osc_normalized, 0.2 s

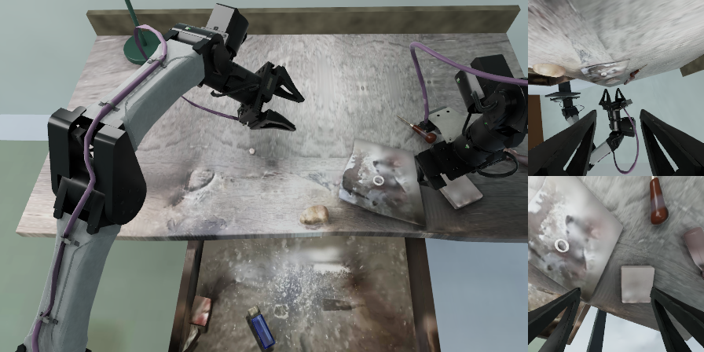R 388 -263 70, 16 6 -99, 44 -90 1, 88. L 469 22 138, -9 -83 -55, 95 -24 22, 56. Camera 19 29 672, 50 7 -86, 5 -100 -5

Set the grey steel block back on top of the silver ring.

[0.004, -0.090, -0.033, 0.000, -0.004, -0.005, -1.00, 0.000, 0.000, 0.000, 0.000, 0.000, 0.000, -0.26]
